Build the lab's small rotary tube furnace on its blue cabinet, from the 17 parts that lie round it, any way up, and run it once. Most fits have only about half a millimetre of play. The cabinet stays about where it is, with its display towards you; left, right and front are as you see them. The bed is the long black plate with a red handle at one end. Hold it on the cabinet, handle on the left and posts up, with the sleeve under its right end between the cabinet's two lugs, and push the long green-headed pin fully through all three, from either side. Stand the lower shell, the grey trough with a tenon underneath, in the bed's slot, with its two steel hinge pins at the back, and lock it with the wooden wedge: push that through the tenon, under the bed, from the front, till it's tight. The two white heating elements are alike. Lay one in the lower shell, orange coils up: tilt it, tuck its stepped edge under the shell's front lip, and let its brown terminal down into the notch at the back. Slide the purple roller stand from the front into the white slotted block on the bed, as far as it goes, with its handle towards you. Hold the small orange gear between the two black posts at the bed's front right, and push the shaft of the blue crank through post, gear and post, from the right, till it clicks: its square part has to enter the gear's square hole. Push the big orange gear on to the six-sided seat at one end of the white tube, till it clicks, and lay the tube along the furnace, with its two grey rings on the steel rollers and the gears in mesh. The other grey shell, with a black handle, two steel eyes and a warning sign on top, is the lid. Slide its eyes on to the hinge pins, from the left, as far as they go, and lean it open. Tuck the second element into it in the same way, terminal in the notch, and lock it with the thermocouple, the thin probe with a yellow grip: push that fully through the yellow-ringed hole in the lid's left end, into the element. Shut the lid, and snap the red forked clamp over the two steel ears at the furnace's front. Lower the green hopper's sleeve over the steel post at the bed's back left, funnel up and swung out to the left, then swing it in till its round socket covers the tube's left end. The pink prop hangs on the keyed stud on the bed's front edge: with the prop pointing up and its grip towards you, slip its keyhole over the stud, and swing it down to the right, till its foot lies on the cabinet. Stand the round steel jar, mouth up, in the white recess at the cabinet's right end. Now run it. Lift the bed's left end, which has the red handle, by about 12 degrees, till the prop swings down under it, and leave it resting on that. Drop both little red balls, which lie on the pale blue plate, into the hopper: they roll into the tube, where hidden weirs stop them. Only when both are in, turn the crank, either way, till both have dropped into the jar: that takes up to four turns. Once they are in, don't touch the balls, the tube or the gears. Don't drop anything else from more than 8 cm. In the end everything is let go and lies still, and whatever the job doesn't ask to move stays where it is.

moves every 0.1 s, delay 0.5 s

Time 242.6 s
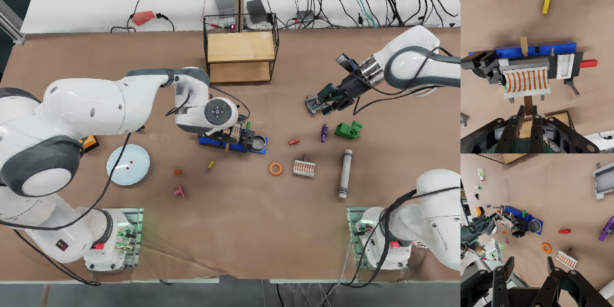C570 R575700361440578480579561501059e681604286 L498724372509590543404497526015e408601296

L508511505492501502490
L508510505493500502490
L508509505495500501490
L507509505496500501490
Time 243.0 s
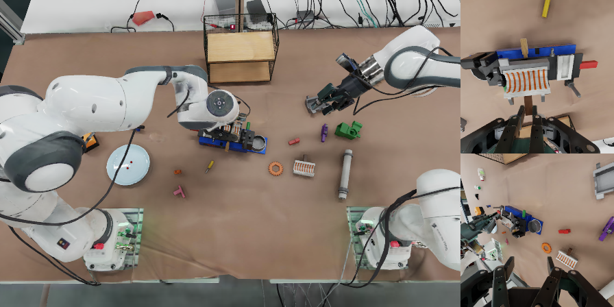C570 R575700361440578480579561501059e681604286 L498725372507592538404497527015e408602298

L507508505
L507508505
L507507505
L507507504
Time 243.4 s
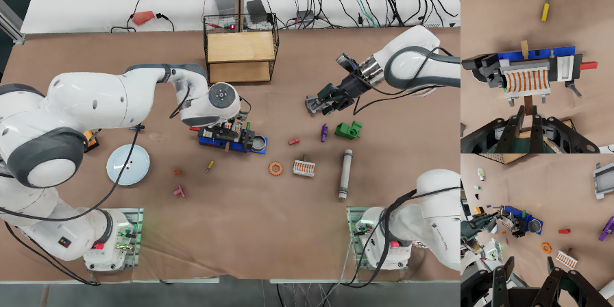C570 R575700361440578480579561501059e681604286 L498726372506594533404497528015e408603300

L507507504
L507507504
L507507505
L507507505
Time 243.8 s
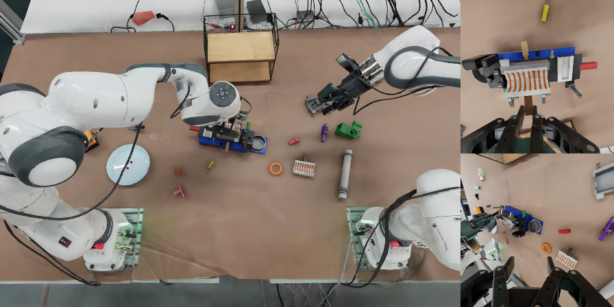C570 R575700361440578480579561501059e681604286 L498726372506595532404497528015e408603301

L507507505
L507507504
L506507504
L505506503
L504506503498499500490
L504505502
L503504502
L502504501
L501503500
L500503500499499500490
L500502499
L499502499
L500503499498499500490
L500504500497499500490
L500505500496499501490
L500505500495499501490
L500506500495499501490
L500507501494499502490
L501507501494500502490
L502508502494500502490
L502508502494500502490
L503508502494500502490
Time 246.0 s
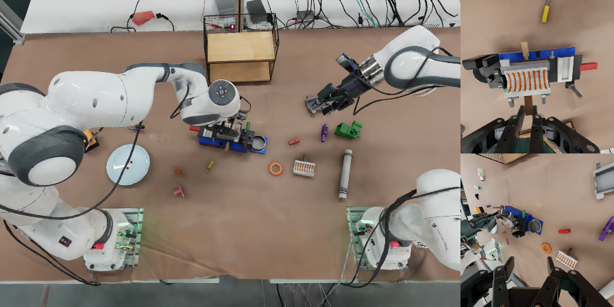C570 R575700361440578480579561501059e681604286 L498726372506595531404497528015e408603301

L503508502494500502490
L503508502494500502490
L503508502494500502490
L503509502494500502490
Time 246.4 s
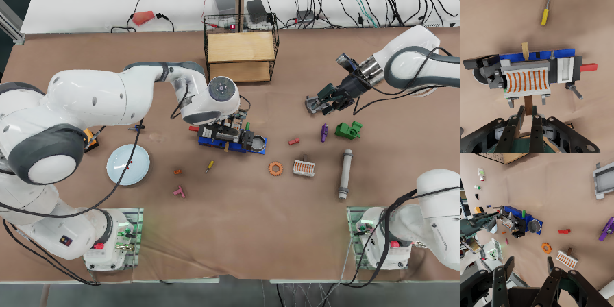C570 R575700361440578480579561501059e681604286 L498726372506596528404498527015e408603302

L503509502493500502490
L503509502493500502490
L503508502494500502490
L503507502495500501490
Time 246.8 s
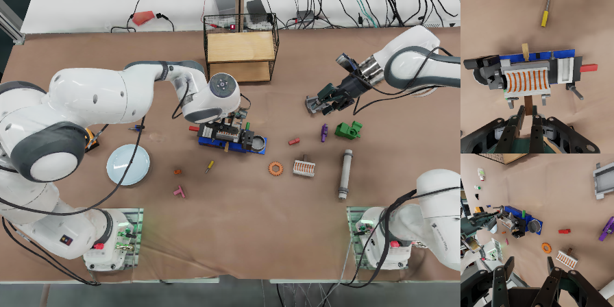C570 R575700361440578480579561501059e681604286 L498727373505597525404498528015e408604303

L502507502496500501490
L502506502497500501490
L503506501497500501490
L503506501497500501490
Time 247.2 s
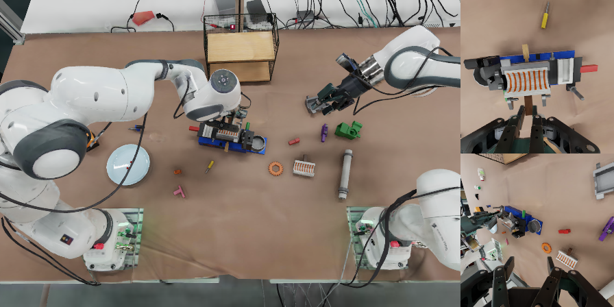C570 R575700361440578480579561501059e681604286 L498727373504598522404498528015e408605304

L503506501497500501490
L503506502497500501490
L503506502497500501490
L503506502497500501490
L503506502497500501490
L503506502497500501490
L503506502497500501490
L503507501496500501490
L503507501494500501490
L503507500493500502490
L503507500492500502490
L503508500492500502490
L503508500492500502490
L503508500492500502490
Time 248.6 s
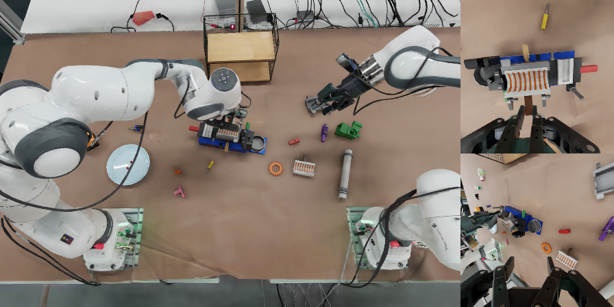C570 R575700361440578480579561501059e681604286 L498728373504598520404498528015e408605305

L503508500492500502490
L503508500492500502490
L503508500492500502490
L503508500492500502490
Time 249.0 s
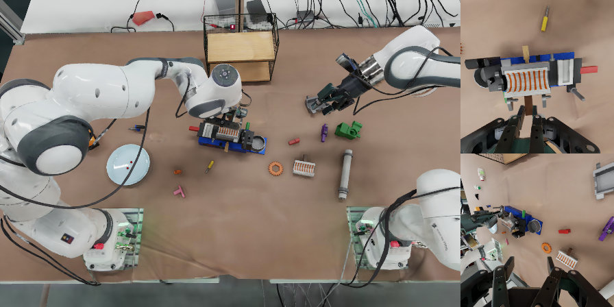C570 R575700361440578480579561501059e681604286 L498728373503599517404498528015e408606306

L503509500492500502490
L503509500491500502490
L503509500491500502490
L503509500491500502490
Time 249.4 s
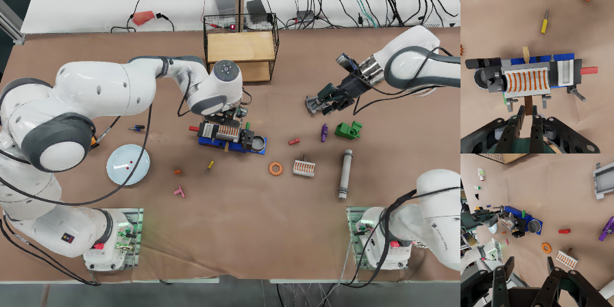C570 R575700361440578480579561501059e681604286 L498729373502599512404499528015e409608308

L503509500492500502490
L503509500492500501490
L503509500492500501490
L503509500491500501490
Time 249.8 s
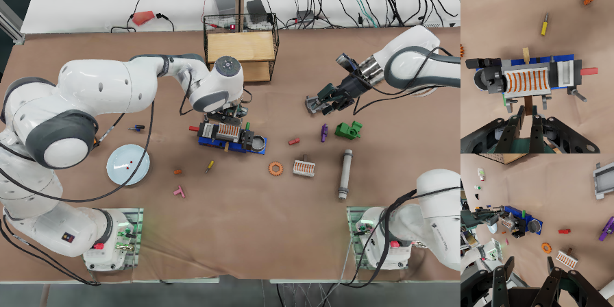C570 R575700361440578480579561501059e681604286 L498730374501600508404499528015e409609310

L503509501491500501490
L503508500492500501490
L503507500494500501490
L503506500495500501490
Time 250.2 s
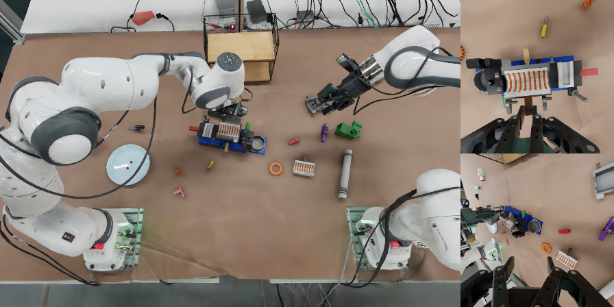C570 R575700361440578480579561501059e681604286 L498731374500600504404499528015e410611312

L503506500496500501490
L503505500496500500490
L503505500496500500490
L503505500496500500490
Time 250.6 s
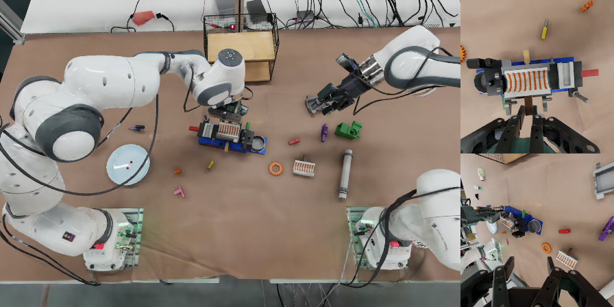C570 R575700361440578480579561501059e681604286 L498732374499600500404499528015e410612314

L503505500496500500490
L503505500496500500490
L503505500496500500490
L503505500496500500490
L503505500496500500490
L503505500496500500490
L503506500494500501490
L503508500493500501490
L503509500491500501490
L502509500490500501490
L502509500490500502490
L502509499490500502490
L502509499490500502490
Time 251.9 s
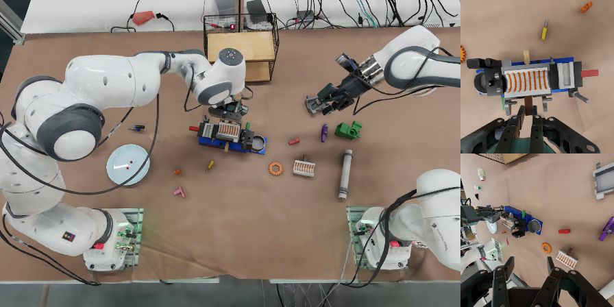C570 R575700361440578480579561501059e681604286 L498732374499600498404499528015e410613314

L502509499490500502490
L502509499490500501490
L502509499490500501490
L502509499490500501490
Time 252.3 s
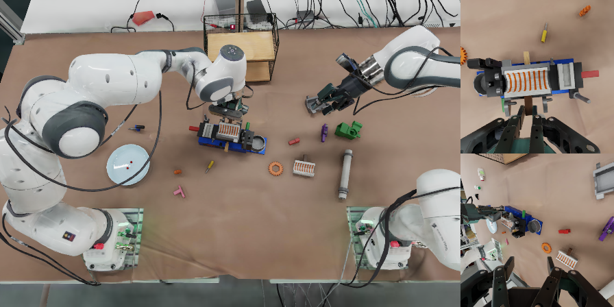C570 R575700361440578480579561501059e681604286 L498733374498600493404499528015e411615316

L502509499489500501490
L502509498489500502490
L502509498489500502490
L502509498490500501490
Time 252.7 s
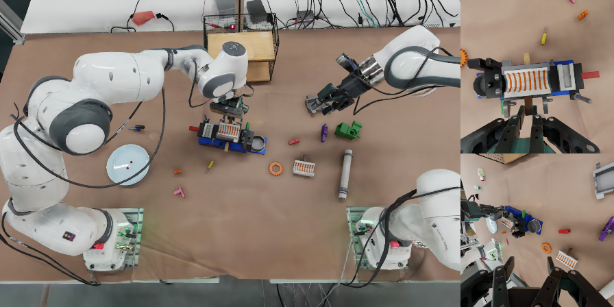C570 R575700361440578480579561501059e681604286 L498734374496599488404500528015e412618319

L502509498490500501490
L502509498490500501490
L502509498489500501490
L502509498489500501490
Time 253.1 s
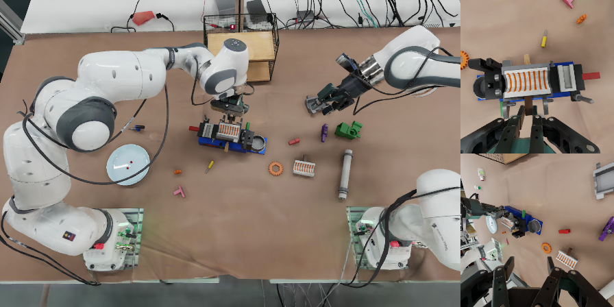C570 R575700361440578480579561501059e681604286 L498735374495598482404500528015e413621321

L502509498489500501490
L502509498490500501490
L502509498490500501490
L502508498492500501490
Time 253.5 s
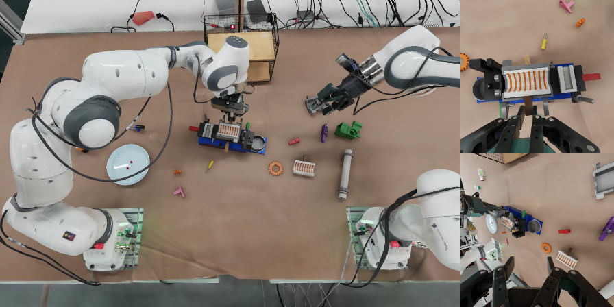C570 R575700361440578480579561501059e681604286 L498736374493597477404500528015e414624323

L502507498493500501490
L502506498494500500490e499516511
L502505498495500500490e499514510
L501505498496500500490
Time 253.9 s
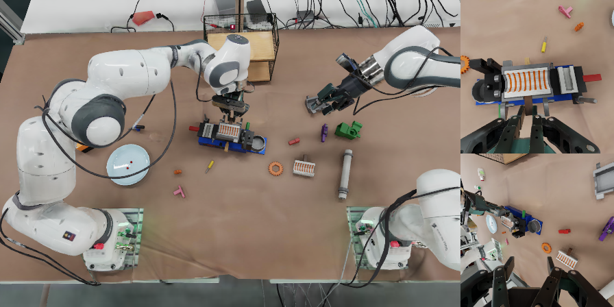C570 R575700361440578480579561501059e681604286 L498738374492595471404501528015e415628326

L501505498496500500490
L501505498496500500490
L501505498497500501490
L501505498497500501490
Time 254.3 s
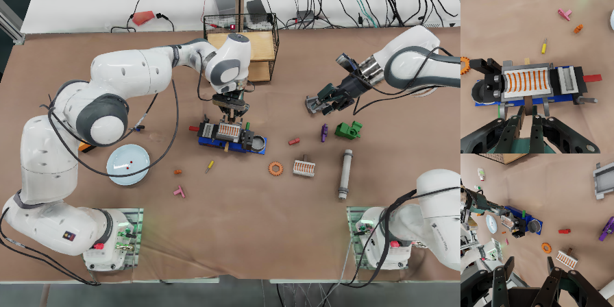C570 R575700361440578480579561501059e681604286 L498738374492594468404501528015e415631327

L501505498497500501490
L501505498497500501490
L501505498497500501490
L501505498497500501490
L501504499498500500490
L500502499
L500502499499500500514
L500502499499500500511
L500502499499500500511
L503502502
L502503507
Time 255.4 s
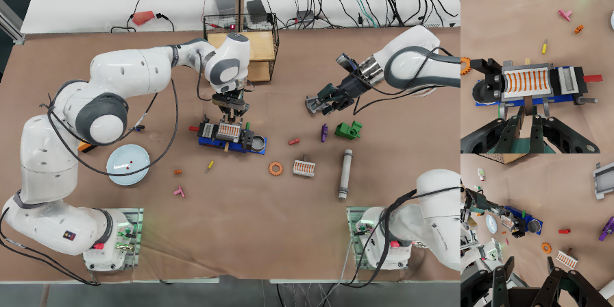C570 R575700361440578480579561501059e681604286 L498738374492594467404502527015e415631327

L503502507
L503503507
L503503507
L503502507
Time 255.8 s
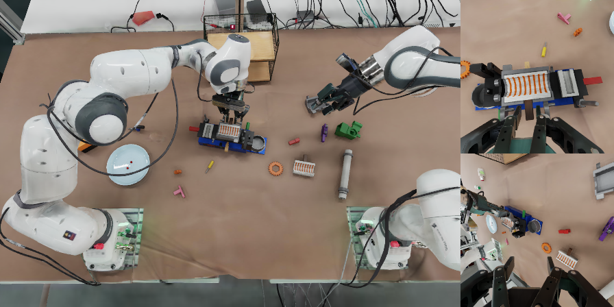C570 R575700361440578480579561501059e681604286 L498738372491593466404501528026e415631327

L503502506
L503502506
L502502505
L502501504
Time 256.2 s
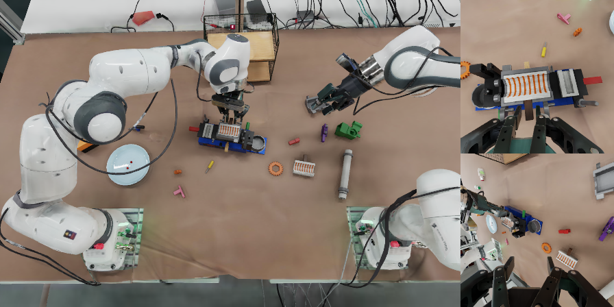C570 R575700361440578480579561501059e681604286 L498738372492593465404502529025e414631328

L502501503
L502500502
hold
hold
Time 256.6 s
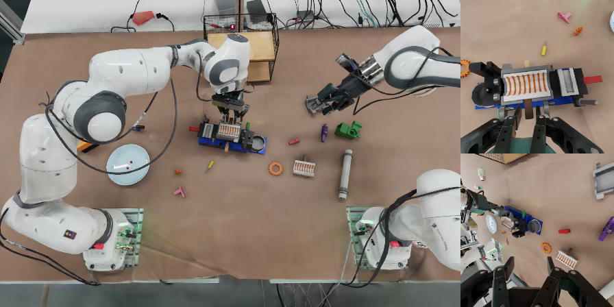C570 R575700361440578480579561501059e681604286 L498739373492594466404502528025e414631328

hold
L501499498
L501499498
L501499498
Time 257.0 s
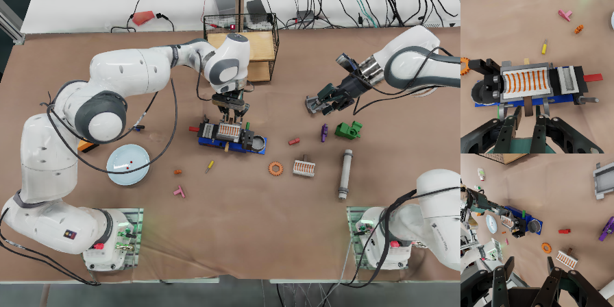C570 R575700361440578480579561501059e681604286 L498739374492594466404502527026e414632329

L501499498
L501499498
L501499498
R499505498499500499500e497499502 L501499498
R498519493497500496500e489496508 L501499498
R498539485493501491500e476492515 L501499498
R500561477490501485500e458486523
R506578474489503478500e437480527
R515586475491504472500e418475523
R527585480495506467500e403472513
R540575490500508464500e394471499
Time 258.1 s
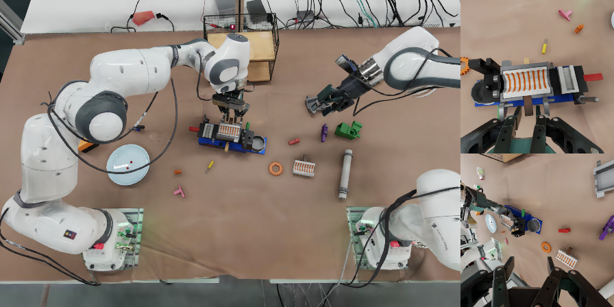C570 R575702359441578478580561500059e680603287 L498739374492594466404502527026e414632329

R549558502506509463500e391473482
R554537516512509464500e394476465
R552514527517510468500e403480449
R546493535521509473500e415485438
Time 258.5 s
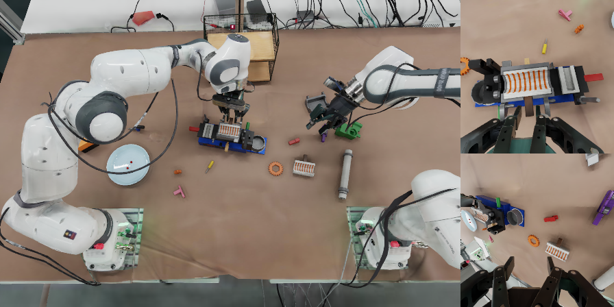C570 R576722348453582467588547492059e670601294 L498739374492594467404502528026e414632328

R536476538523509478500e431489431
R528467535523508483500e447493431
R521467528520507487500e461497439
R513473519515505492500e475499453
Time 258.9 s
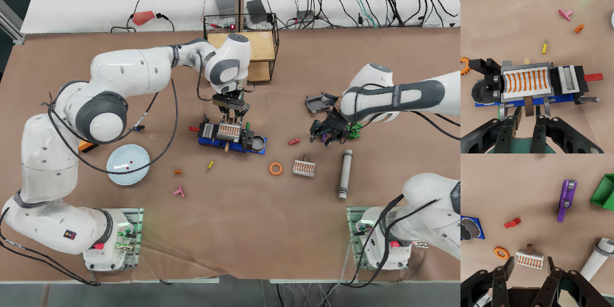C570 R587740345477593470597519484059e646595293 L498739374492594467404502528026e414632328

R508481511510503495500e485500469
R505489505506502498500
R503494503503502499500
R502496502502502500500
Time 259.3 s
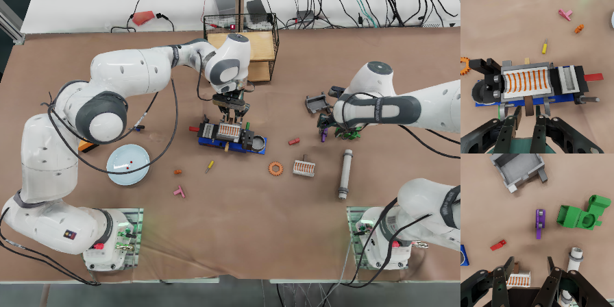C570 R597737355495599488598502479059e628591280 L498739374492594467404502527026e414632328

R501496502
R500497501
R499497501
R499498500
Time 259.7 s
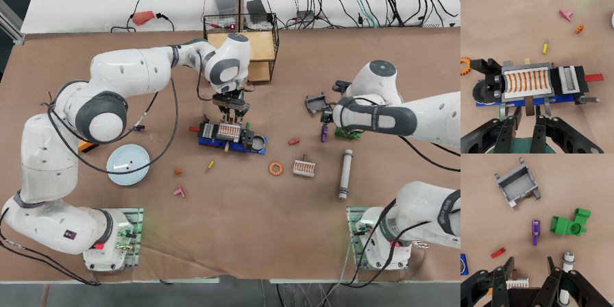C570 R599732358500600497597499477059e623591271 L499739374493594466404502527026e414632328

hold
R501498500
R502499500
R502499500
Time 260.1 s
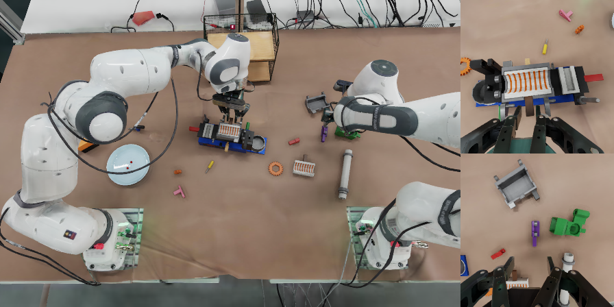C570 R600732359500600498597500476059e623591271 L499739374492594466404502527026e414632328

hold
hold
hold
hold
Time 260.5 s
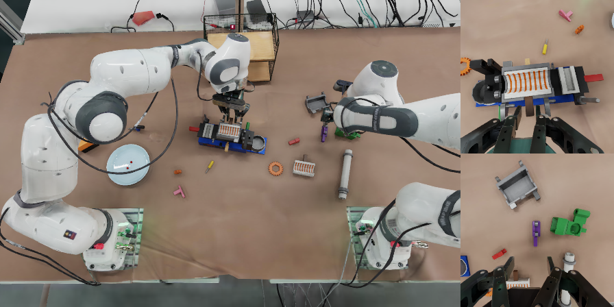C570 R599731359500600499597500475059e623591270 L498739374492594466404502527026e414632328

hold
R500506500500500500488
R500511500500500500488
R500519500500500500488
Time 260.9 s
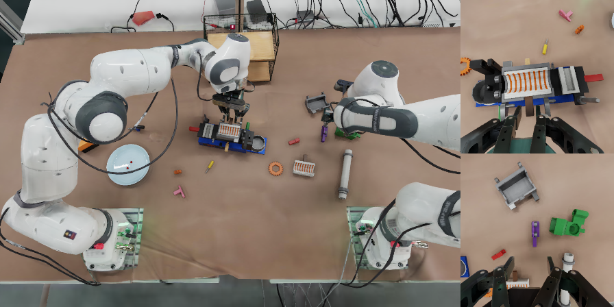C570 R600731359501600499597499475059e623591270 L498739374492594466404502527026e414632328

R499526500
R497533501
R494537501499499503500
R490539502498499505500
R487540502498499507500
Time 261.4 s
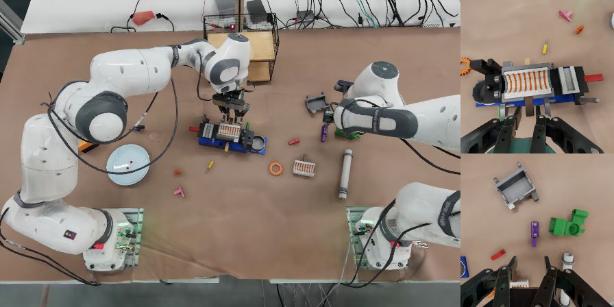C570 R600732358501600500597499475048e623591270 L498739374492594466404502527026e414632328

R485540502497499508500
R483540502497499509500
R483538501497499508500
R482535501497499507500
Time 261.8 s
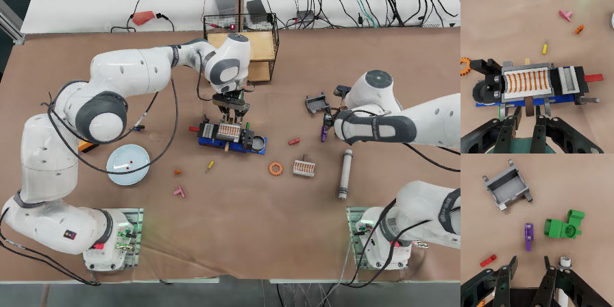C570 R603738358506600503597495474047e626591276 L498739374492594466404502527026e414632328

R482525502497499506500
R483522503498499505500
R485519505499498504500
R487519505499498503500
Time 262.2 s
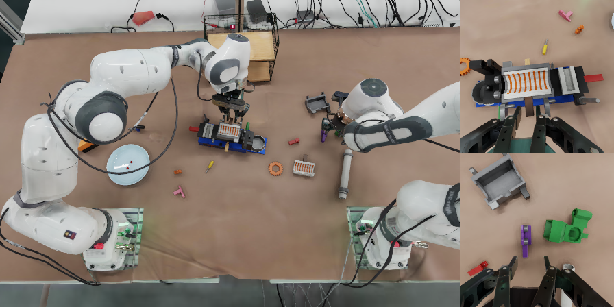C570 R604747358505600503597496475047e636593290 L498739374492594466404502527026e414632328

R488519503499499503500
R488520503498499504500
R488519502498499504500
R488519502498498504500
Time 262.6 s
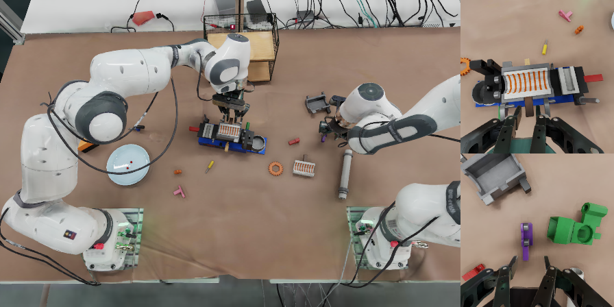C570 R603753357503600502597498474047e641596299 L498739374492594466404502527026e414632328

R488519502498498504500
R488518502498499504500
R488517501499499504500
R488515501499499503500
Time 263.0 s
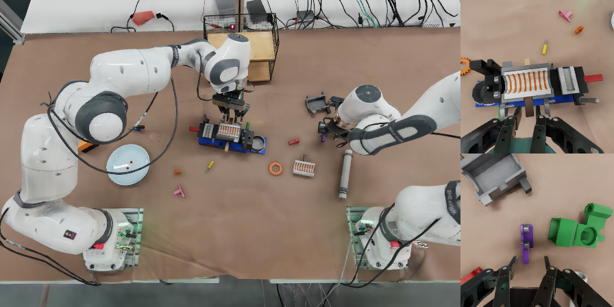C570 R603756358503600502597498474047e641598302 L498739374492594466404502527026e414632328

R489514501499498503500
R489512501498498503460
R490512501498498503460
R490512501498499503460
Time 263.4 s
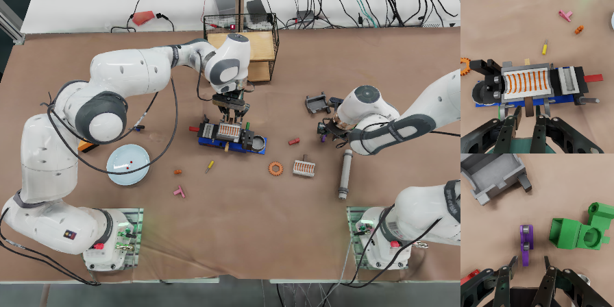C570 R603758358503600502597498474047e642599304 L498739374492594466404502527026e414632328

R491512500498499503469
R495512495497499502485
R497512493497499502492
R497513492497499502500
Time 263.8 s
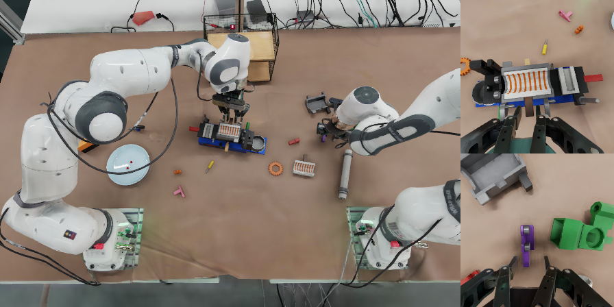C570 R602758358502600502597498474039e642599305 L498739374492594466404502527026e414632328

R497512492497499502500
R497512492496499502500
R497512492496499502500
R497512492496499502500
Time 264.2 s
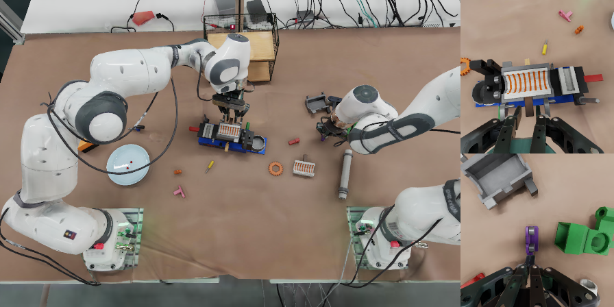C570 R601758360501600504597500475001e642600306 L498739374492594466404502527026e414632328

R497512492496499502500
R497512492496499502500
R497512492496499502500
R497512492496499502500
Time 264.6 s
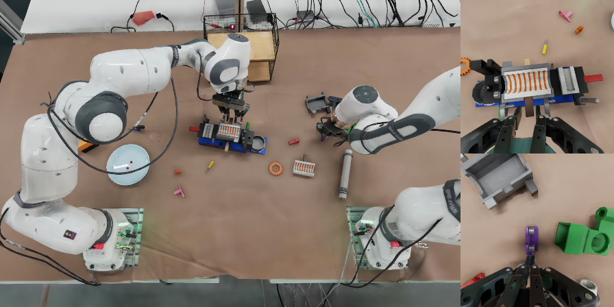C570 R601758360501600504597500475000e642600306 L498739374492594466404502527026e414632328

R497512492496499502500
R497512492496499502500
R497512492496499502500
R497512492496499502500
R497512492496499502500
R497512492496499502500
R497512492496499502500
R497512492496499502500
R497512492496499502500
R497512492496499502500
R497512492496499502500
R497512492496499502540
R497512492496499502540
R497512492496499502540
R496513490496499502534
R495512491496499502521
R496510493497499501508
R498505498
R501500502
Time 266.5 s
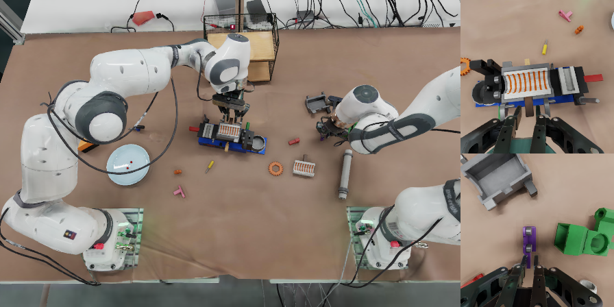C570 R601758361501600504597500475019e643600307 L498739374492594466404502527026e414632328

R502497504
R503495503
R503496501
R503496500
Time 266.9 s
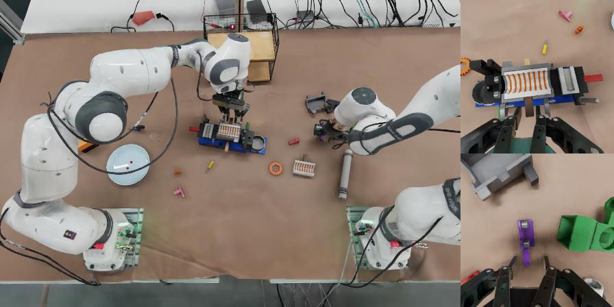C570 R600762358500600500597500475047e644602310 L498739374492594466404502527026e414632328

R503496499
R503485499
R503474499
R504463498
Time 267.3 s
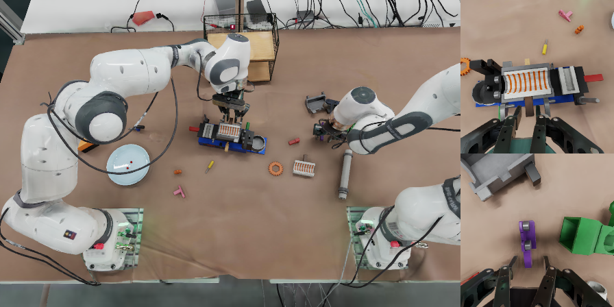C570 R599762359499600500597501475047e644603311 L498739374492594466404502527026e414632328

R506457496
R508467493
R511480491501499497500
R510492490501499497500
R506497491
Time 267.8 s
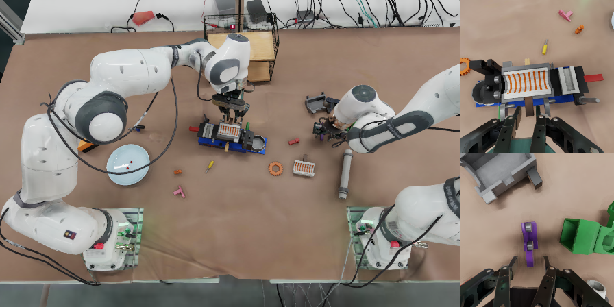C570 R598759360498600500597502475047e645602309 L498739374492594466404502527026e414632328

R503499493
R502498495
R502497497
R502497499
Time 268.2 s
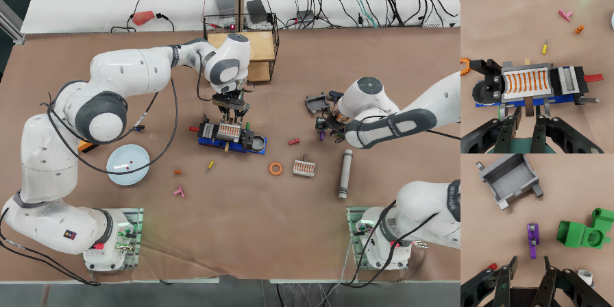C570 R599750360499600501597501475047e643597299 L498739374492594466404502527026e414632328

R501497500
hold
hold
hold
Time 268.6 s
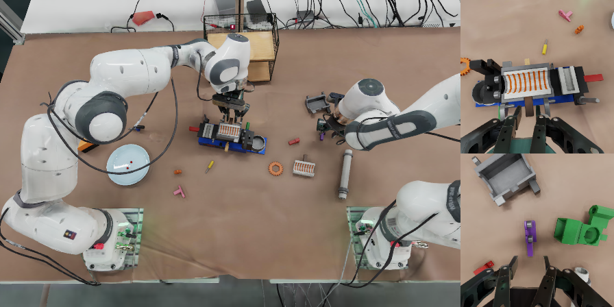C570 R600751358499600500597501476047e642596298 L498739374492594466404502527026e414632328

hold
R498501501
hold
hold
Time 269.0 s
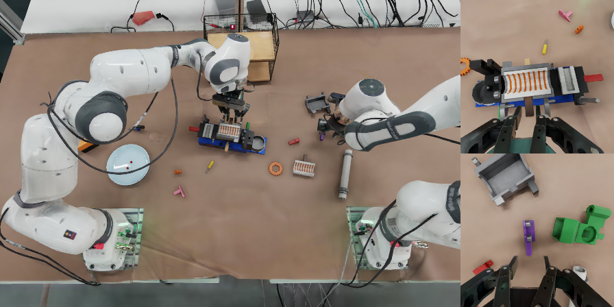C570 R600750358500600501597500476047e641595296 L498739374492594466404502527026e414632328

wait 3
R498503501499499501500
R497505502499498500500
R495508505499496500500
R493511507499493500500
R492516507499494500500
R491520506498496501500
R491524504498499502500
R491525503498500502500
R492522503498501502500
